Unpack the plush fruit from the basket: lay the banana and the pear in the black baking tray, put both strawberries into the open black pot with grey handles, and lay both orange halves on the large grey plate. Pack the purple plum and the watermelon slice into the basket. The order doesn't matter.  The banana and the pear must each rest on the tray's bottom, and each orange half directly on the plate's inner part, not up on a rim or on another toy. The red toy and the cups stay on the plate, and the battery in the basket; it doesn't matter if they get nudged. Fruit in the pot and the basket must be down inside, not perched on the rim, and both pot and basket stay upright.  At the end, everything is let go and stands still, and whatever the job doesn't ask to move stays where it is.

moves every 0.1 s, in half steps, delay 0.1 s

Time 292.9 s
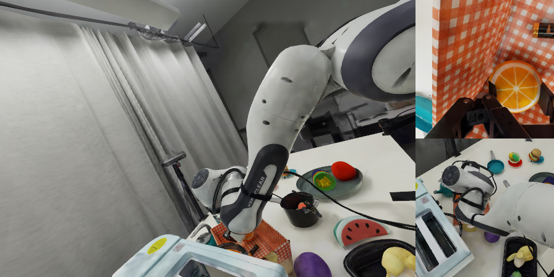C503 R490607404512590543416532456048e570498312

R506410451494498499490
R515402460490494497490
R527402467486490492490
R544408485482486490490
R556414497480484491490
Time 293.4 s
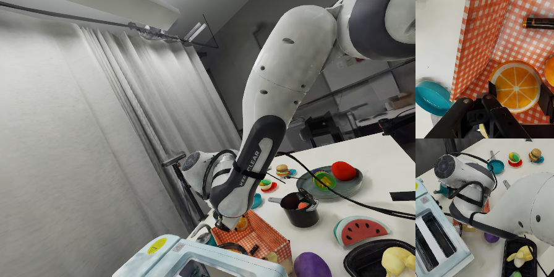C503 R489592399510590542417531454048e574489309

R564432508479486493490
R568444514478486495490
R567460516478486495490
R562468515478486495490
R564474516476484494490
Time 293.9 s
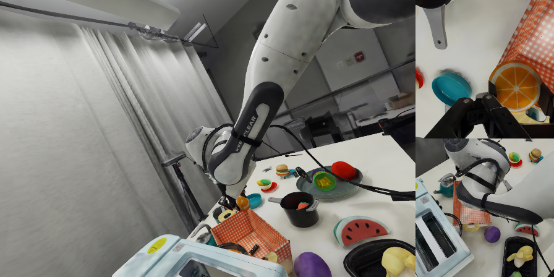C503 R500579405510592537421530447048e582480311

R567476518475484496490
R573480521475484496490
R577480526477484497490
R580484525476484498490
R580488525476482498490
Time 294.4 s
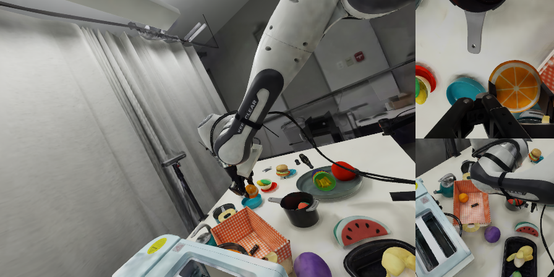C503 R515576414511595529427528438048e589476316

R581492523474482497490
R581496523476482498490
R579498522476482498490
R580502521476482498490
R578504520476482498490
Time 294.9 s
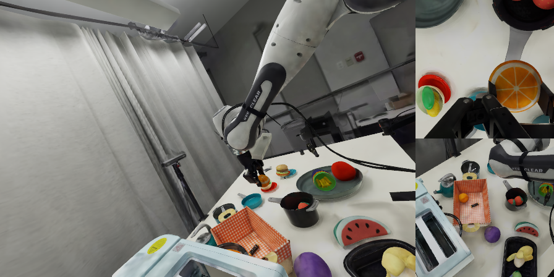C503 R529576421512597522433524430048e594474320

R577506521478482499490
R577508521477482501490
R577510521477482501490
R574514522477482501490
R572518523477482501490
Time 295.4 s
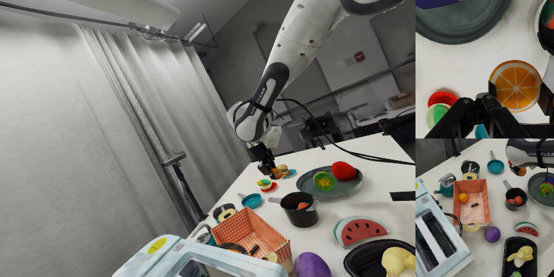C503 R546578428514598513440519423048e599473325

R569524524477482501490
R567532527477484501490
R564538528478484502490
R562542533478484502490
R554548534478482502490
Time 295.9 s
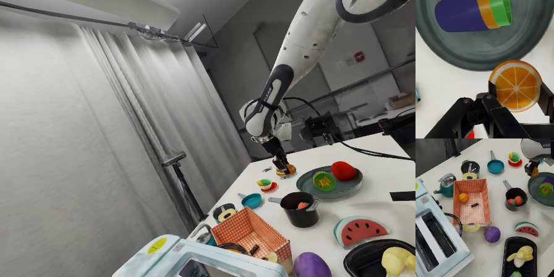C503 R563583433516599505447513416048e604475330

R549554536478482502490
R536566531480484503490
R527576526479484505490
R512580516484488505490
R501576512487492507490
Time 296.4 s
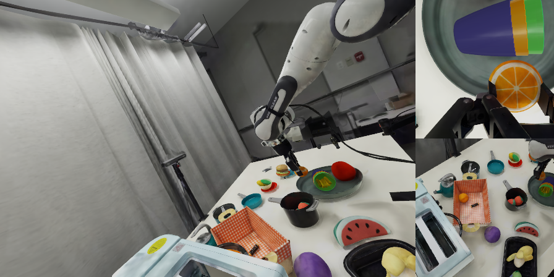C503 R576596437519598497454506411048e605481337

R491564509492494507490
R484544512495496509490
R484536512495496509490
R486530513497496510490
R488528514497496510490
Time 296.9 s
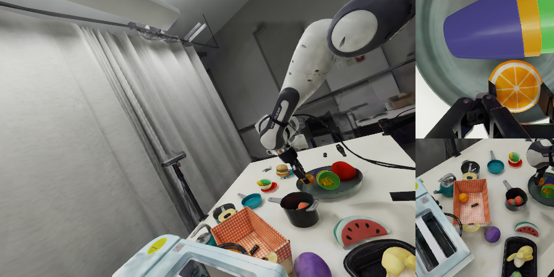C503 R578605436520598494455504411048e604486340

R489528512497496510490
R490528510497498510490
R490526510497498510490
R489526508497498510490
R489524508497498510490
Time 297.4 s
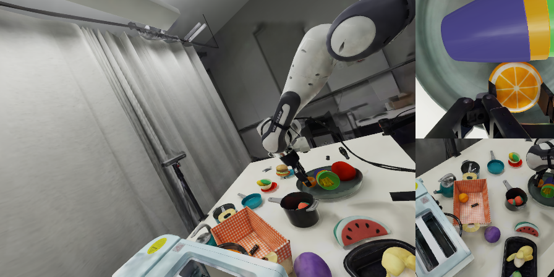C503 R578608436520598494456504411048e604487341

R487520507497498510490
R487514507497498510490
R486510508497498510490
R486508508497498510490
R489506508498498508490
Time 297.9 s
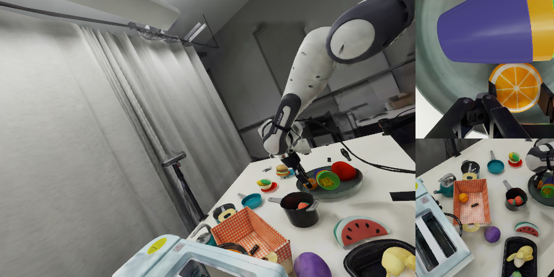C503 R578610436518598494456502410048e604488342

R493504510
R493502508
R494502506
R496500503
hold
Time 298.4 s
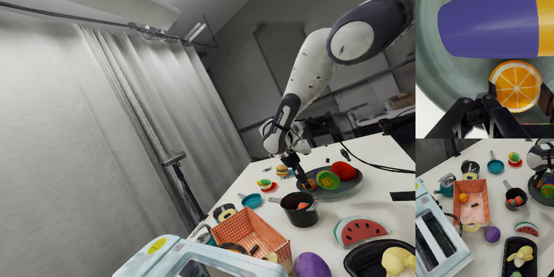C503 R577611437516599493456501410048e605489343

hold
hold
hold
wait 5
R502498496498500499519
R502498496498500499519
